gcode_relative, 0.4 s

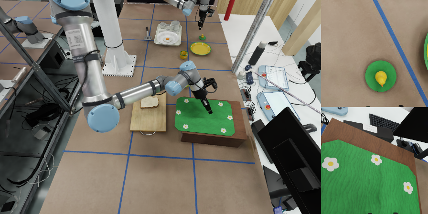R 668 -575 192, 53 -35 -77, 5 -90 44, 34. L 730 475 108, 5 -2 -100, -44 -90 0, 46. Camera 400 -1124 1003, -2 57 -82, 100 5 0

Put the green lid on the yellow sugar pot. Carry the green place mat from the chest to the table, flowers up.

T1 G91 G1 X-109.4 Y11.6 Z1.4 A-19.8 B-3.7 C7.0 S35.2
T2 G91 G1 X0.8 Y-0.3 Z-0.6 A0.0 B0.1 C0.0 S46.3
